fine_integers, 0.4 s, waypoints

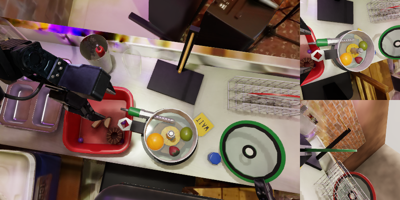R 148 -302 148, 89 44 6, 37 -65 -67, 5. L 272 151 302, -9 -49 -87, -98 19 0, 55. Camera 183 25 802, 22 4 -97, 17 -99 0
14812,-30153,14773,-17141,2326,-15177,514,27167,15120,30205,17256,-20841,4582,5493

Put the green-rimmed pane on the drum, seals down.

17321,-25858,17953,-17711,-1868,-18304,0,27176,15114,30221,17274,-20842,4580,5596
